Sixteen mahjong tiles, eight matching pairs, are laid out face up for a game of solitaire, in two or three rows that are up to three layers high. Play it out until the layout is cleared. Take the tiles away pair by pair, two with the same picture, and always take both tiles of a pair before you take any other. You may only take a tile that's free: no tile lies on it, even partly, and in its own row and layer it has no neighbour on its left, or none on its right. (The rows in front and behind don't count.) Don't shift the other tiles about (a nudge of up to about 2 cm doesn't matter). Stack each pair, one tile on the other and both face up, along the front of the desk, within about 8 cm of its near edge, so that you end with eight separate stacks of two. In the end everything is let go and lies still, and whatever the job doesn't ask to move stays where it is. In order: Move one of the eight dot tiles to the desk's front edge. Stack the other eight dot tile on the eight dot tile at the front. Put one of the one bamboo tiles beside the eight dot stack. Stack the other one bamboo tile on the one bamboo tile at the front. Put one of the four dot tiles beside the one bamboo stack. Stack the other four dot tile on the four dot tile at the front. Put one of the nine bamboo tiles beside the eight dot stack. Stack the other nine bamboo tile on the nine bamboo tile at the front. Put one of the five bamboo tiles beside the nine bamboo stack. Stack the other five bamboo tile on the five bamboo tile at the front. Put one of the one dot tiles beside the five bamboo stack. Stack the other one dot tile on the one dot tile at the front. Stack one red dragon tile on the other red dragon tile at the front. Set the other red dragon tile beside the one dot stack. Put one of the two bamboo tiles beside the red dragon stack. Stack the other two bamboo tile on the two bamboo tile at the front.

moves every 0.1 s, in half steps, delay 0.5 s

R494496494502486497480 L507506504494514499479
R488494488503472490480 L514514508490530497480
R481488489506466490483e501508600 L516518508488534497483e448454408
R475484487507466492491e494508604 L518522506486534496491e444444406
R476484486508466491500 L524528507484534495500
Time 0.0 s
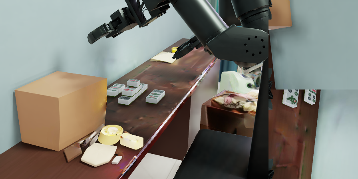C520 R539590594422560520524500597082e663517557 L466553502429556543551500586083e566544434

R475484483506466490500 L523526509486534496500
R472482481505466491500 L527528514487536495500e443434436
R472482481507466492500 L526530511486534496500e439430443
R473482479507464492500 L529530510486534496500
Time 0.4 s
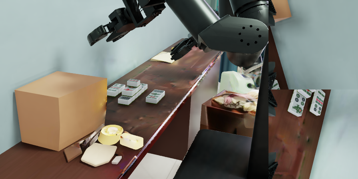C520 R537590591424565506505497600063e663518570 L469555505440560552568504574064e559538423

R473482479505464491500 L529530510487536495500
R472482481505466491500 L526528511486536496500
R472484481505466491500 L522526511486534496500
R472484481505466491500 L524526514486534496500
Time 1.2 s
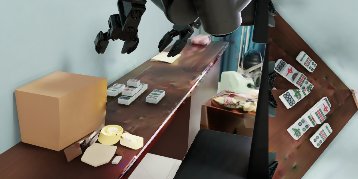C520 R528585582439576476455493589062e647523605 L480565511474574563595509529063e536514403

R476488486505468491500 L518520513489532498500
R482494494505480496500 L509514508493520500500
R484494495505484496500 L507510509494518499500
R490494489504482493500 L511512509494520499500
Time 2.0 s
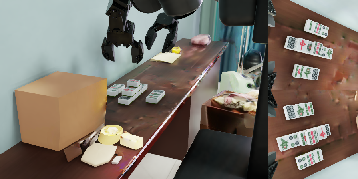C520 R520580575464584459421496561062e618519627 L490574515505584554598505483063e517507407

R490496494503480495500 L507508509494520499500
R490496497502486497500 L503506507496514500500
R495498497 L501504503
R496500500
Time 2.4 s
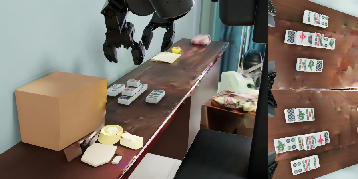C520 R519579573473586457414498551062e610518630 L492576516513586549596503471063e513508411

hold
hold
hold
R504520486 L497518505
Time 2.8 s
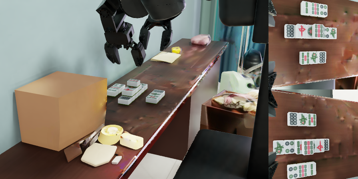C520 R518578572481588456408500540062e604517631 L494578517519588544592500460063e510510414

R507540469 L496536511
R517554456 L495550516
R519558453 L496556519500498500500
R520558454 L496562519
R519558456 L498564520
R514536473 L500540512
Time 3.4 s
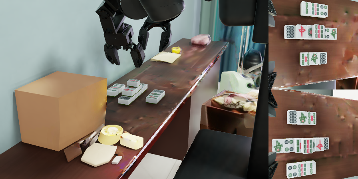C520 R517580571480588457408499540062e603518630 L493580518519588544591500459063e510511415

R513530475 L502532508
R507532476 L498534511
R515536471 L499538509501498498500
R510524483 L500524507
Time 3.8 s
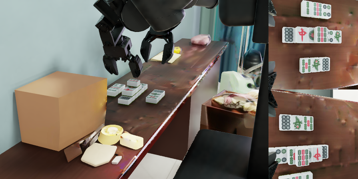C520 R519591562480588456408499540062e603524626 L491591522518588544592501460063e510517420

R508520486 L500518504
R504518486 L501516505
R506518485 L500516504
R507514488 L501514503
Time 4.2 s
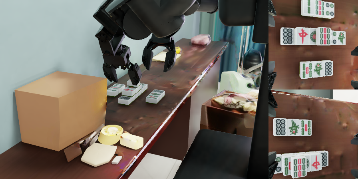C520 R521598557481588456408500540062e603527623 L491598525518588544592501460063e511520423

R506512490 L501512503
R504512489 L501512503
R503514490 L501512503
R504512493 L501510503
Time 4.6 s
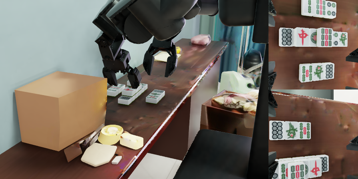C520 R522602554481588456408500540062e603529621 L490602526519587545592500461063e511522424

R505506496 L502506501
R504502498
hold
hold
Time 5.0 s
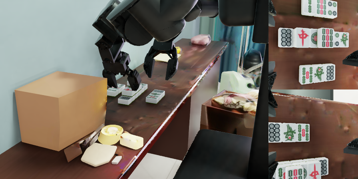C520 R522604552481588456408500540062e603530620 L490604526519587545592500461063e511523425

R501514498 L500516519
R501528498 L498530538
R503542499 L498536546
R503544499 L495538539
R503540499 L497536521
R503534499 L499530506
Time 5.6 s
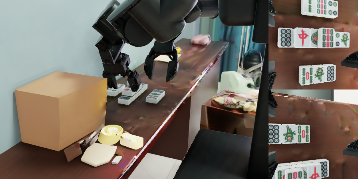C520 R523605551481588456408500540062e603531619 L490605527519588545592500461063e511524427

R502532501 L498528499
R502532501 L500530500
R502522501500500500471 L503520499498500499470
R503510499500500500471 L503510499498500499470
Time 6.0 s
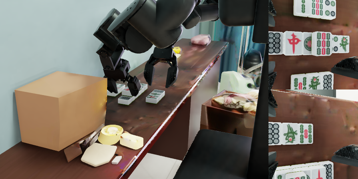C520 R523613551481588456408500540062e604533617 L490613535519587545592500461063e511529434

R502502501500500500477 L502502501500500500477
R502500501500500500490 L500498500500500500489
R502476501500500500489 L500480500500500500489
R502452501500500500489 L500462500500500500489
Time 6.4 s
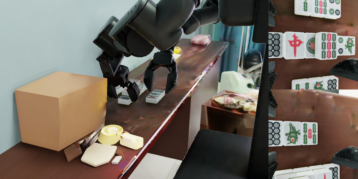C520 R523619551481588456408500540060e604534616 L489618535519587545592500461060e512531436

R504452500 L498446503
R509468501 L495444504
R512480503 L496450502
R521492501 L501466503
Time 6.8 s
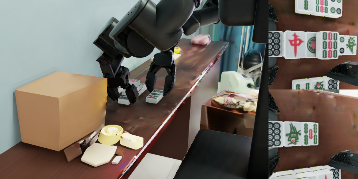C520 R523619551481588456408500540045e604534616 L490619535519588544592500461045e512531436

R522500502 L504476505
R524506503 L507482504
R520504502 L505484503
R516502500 L505488503
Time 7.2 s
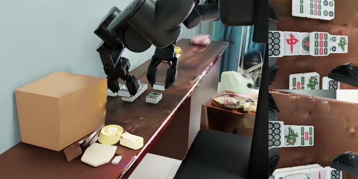C520 R524611551480588456408499540045e606532618 L490610535519588544592500461045e510529434

R512500500 L503490502
R511494502 L505488503
R512488503 L508486502
R508492502 L507488504
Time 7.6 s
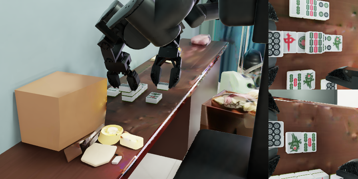C520 R529611551481588456408500540045e609531619 L491606535519588544592500461045e510528434

R503498502 L502494501
hold
hold
hold
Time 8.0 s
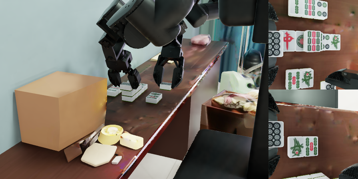C520 R531611551481588456408500540045e611530620 L492604536519588544592500461045e510527433

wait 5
R515510502 L521500503
R530522504 L544500505
R542534504 L564504506
R541536506 L572508508
R526534504 L576508513
R510530503 L574510516
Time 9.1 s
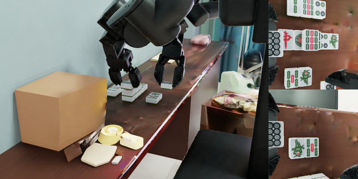C520 R532610552480588456408499540045e612529620 L493603536519588544592500461045e510528433

R500518500501502498518 L574510521
R501508498501502498518 L572512524
R499482497500500500515 L572512527
R500462500500500500507 L570512528
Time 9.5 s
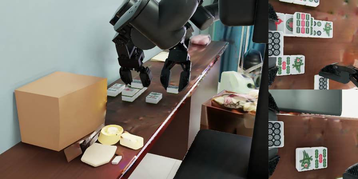C520 R539616553480587456408499540045e617528620 L504603537518588544592500461045e513530433

R500460523 L569512532500502500490
R503468546 L568512534
R498480566 L565514539
R494486569 L562514541
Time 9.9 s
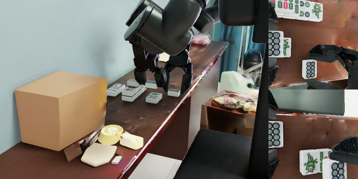C520 R539618553481588456409500540057e617528620 L518605542518588544592500461045e517535437

R485494568 L547518538
R480498565 L541520534
R465496547 L520524517
R453496535 L510526503
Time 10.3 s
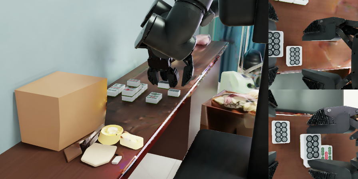C520 R540611559481588456408500540062e619523624 L531607548518588544592501461045e522540443

R444494516 L499520497497502501518
R441496509 L501512498498502499518
R439496501 L500484500500500500515
R438496498 L501462498500500500507
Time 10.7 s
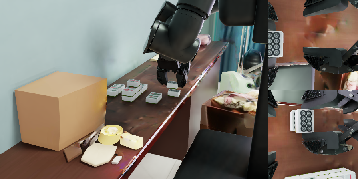C520 R537610570481588456408501540062e619518628 L540610556519587545592500460045e525544451

R439496494 L476460493502500501495
R443496494 L455474482502500501494
R464498497 L461490484499498502495
R472498500 L469496489
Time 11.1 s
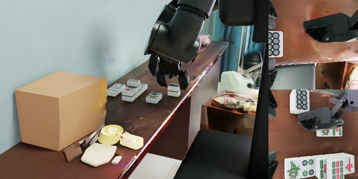C520 R527609573481588456408500540062e613521627 L540613556520588544592500460058e526544451

R476498497 L472498488
R474496496 L464500486
R479496499 L472500488
R484498500 L478502489
